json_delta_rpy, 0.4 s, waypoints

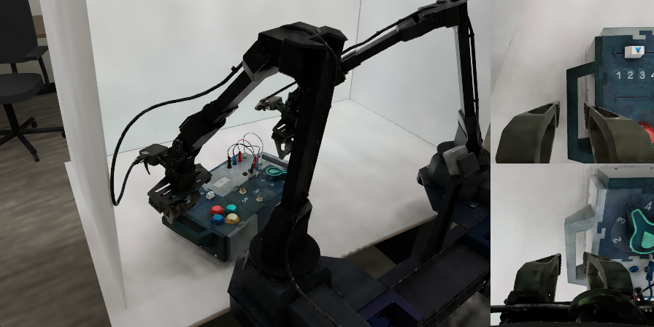R 349 -12 117, 24 6 -97, -26 97 -1, 27. L 280 363 116, 27 8 -96, 26 -96 0, 27. Camera -363 627 672, 69 -49 -53, -58 -82 0

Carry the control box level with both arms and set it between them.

{"right": {"position": {"x": -0.4, "y": 1.3, "z": -8.1}, "rotation": {"roll": 0.5, "pitch": -0.3, "yaw": 0.4}, "grip": 0.38}, "left": {"position": {"x": -2.3, "y": -2.5, "z": -11.3}, "rotation": {"roll": -0.1, "pitch": 0.1, "yaw": 0.2}, "grip": 0.38}}
